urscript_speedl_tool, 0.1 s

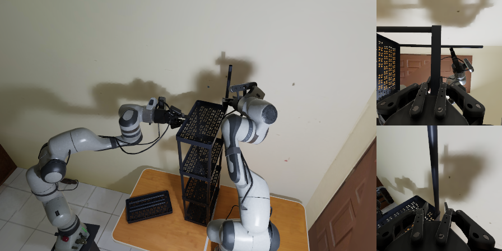R 199 690 990, -26 40 88, 96 0 28, 50. L -10 774 934, 98 0 -18, 0 -100 0, 28. Camera 1545, 0 66 75, 100 1 0

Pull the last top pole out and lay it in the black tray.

speedl(in_tool([0.002, -0.002, 0.035, 0.00, 0.00, 0.00]), a=5) # right
rq_move(111) # right
speedl(in_tool([0.000, 0.000, 0.000, 0.00, 0.00, 0.00]), a=5) # left
rq_move(254) # left
